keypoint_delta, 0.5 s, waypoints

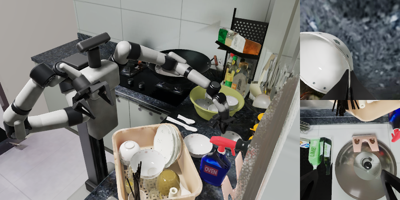R -167 508 685, 65 63 -43, 57 -2 82, 89. L 399 887 992, 12 98 -18, -58 22 78, 2. Base. Camera 955, 0 56 83, 100 0 0

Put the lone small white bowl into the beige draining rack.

R500500500 L425406482501500495495502502 B500500500
